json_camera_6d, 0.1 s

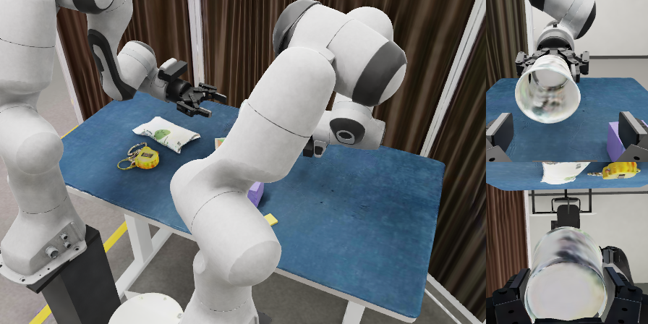R 62 -129 1214, -90 -19 38, -42 57 -71, 58. L -77 -163 1239, 89 38 -24, -43 57 -70, 85. Camera 856, 1 -77 -64
{"right": {"position": [0.062, -0.129, 1.214], "rotation": [0.084, 0.800, 0.594, -0.421, 0.569, -0.707], "gripper": 0.058}, "left": {"position": [-0.077, -0.163, 1.239], "rotation": [0.126, -0.733, -0.668, -0.430, 0.566, -0.703], "gripper": 0.085}}

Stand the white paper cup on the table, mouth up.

{"right": {"position": [0.054, -0.133, 1.210], "rotation": [0.048, 0.792, 0.609, -0.420, 0.569, -0.707], "gripper": 0.018}, "left": {"position": [-0.070, -0.166, 1.241], "rotation": [0.079, -0.750, -0.657, -0.430, 0.569, -0.701], "gripper": 0.085}}
